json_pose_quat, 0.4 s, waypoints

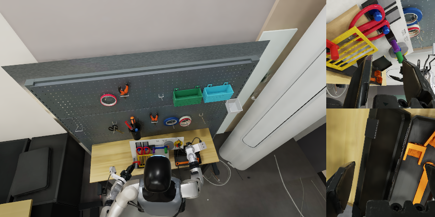R 326 -217 110, 37 -22 -90, -90 -32 -29, 82. L 168 184 215, 88 -42 -21, -3 -50 86, 36. Camera -149 -17 1328, 57 2 -82, 4 -100 0
{"right": {"position": [0.326, -0.217, 0.110], "rotation": [0.023, -0.783, 0.582, -0.219], "gripper": 0.082}, "left": {"position": [0.168, 0.184, 0.215], "rotation": [0.433, 0.738, 0.245, 0.455], "gripper": 0.036}}

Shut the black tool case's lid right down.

{"right": {"position": [0.333, -0.220, 0.097], "rotation": [0.021, -0.783, 0.581, -0.219], "gripper": 0.083}, "left": {"position": [0.168, 0.184, 0.216], "rotation": [0.434, 0.736, 0.246, 0.458], "gripper": 0.037}}
